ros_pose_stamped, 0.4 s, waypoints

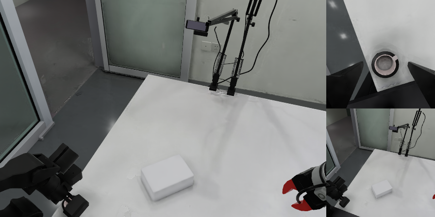R 131 -38 31, 25 -7 -97, -29 -96 0, 86. Camera -195 -447 809, 72 25 -65, 35 -94 3
pose: {position: {x: 0.1309, y: -0.0378, z: 0.0312}, orientation: {x: 0.980, y: -0.147, z: 0.129, w: 0.018}}
gripper: {position: 0.0860}

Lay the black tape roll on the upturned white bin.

pose: {position: {x: 0.1322, y: -0.0375, z: 0.0205}, orientation: {x: 0.982, y: -0.143, z: 0.123, w: 0.017}}
gripper: {position: 0.0416}
